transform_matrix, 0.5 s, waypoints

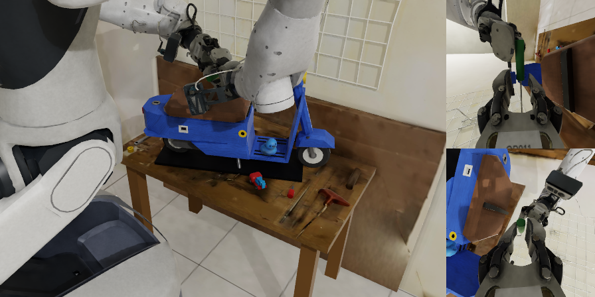R 362 -60 285, 17 94 -30, -6 32 95, 16. L 409 -34 283, -7 -95 -31, -15 31 -94, 33. Camera -219 -780 684, 54 64 -55, 76 -65 0
right matrix: -0.983 -0.061 0.171 0.362 0.143 0.317 0.938 -0.060 -0.111 0.946 -0.303 0.285; gripper: 0.016
left matrix: -0.986 -0.149 -0.070 0.409 0.020 0.314 -0.949 -0.034 0.163 -0.938 -0.307 0.283; gripper: 0.033

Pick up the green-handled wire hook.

right matrix: -0.984 -0.062 0.170 0.362 0.142 0.317 0.938 -0.060 -0.112 0.946 -0.303 0.285; gripper: 0.001
left matrix: -0.986 -0.149 -0.069 0.409 0.019 0.313 -0.949 -0.042 0.163 -0.938 -0.306 0.281; gripper: 0.032
